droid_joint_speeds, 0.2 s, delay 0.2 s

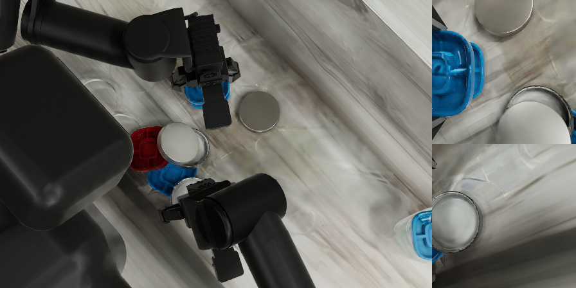R joints -27 -44 69 -127 109 -77 27, 171 -91 59, -2 26 -97, -92 37 12, 106. L joints -24 25 -61 -101 -58 27 -89, 344 68 62, -1 0 -100, -85 52 1, 89. Camera 145 -180 1201, 11 12 -99, 74 -68 0

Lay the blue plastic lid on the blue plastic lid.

[-0.14, -0.04, 0.26, 0.14, 0.44, 0.27, -0.65, 0.00, 0.02, -0.06, -0.06, 0.19, -0.04, 0.01, 0.17, 0.30]
